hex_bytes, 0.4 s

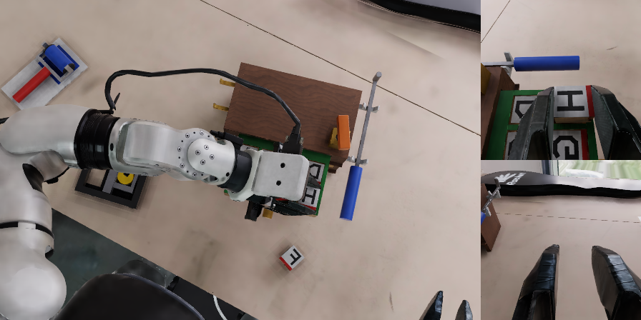R 252 692 -44, 34 20 92, 94 0 -34, 28. L 88 704 90, 83 52 -21, -24 -1 -97, 27. Camera 832, 0 98 19, 100 0 0

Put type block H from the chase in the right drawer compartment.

800800800800800800A907FD7FF7FD800800800FFF
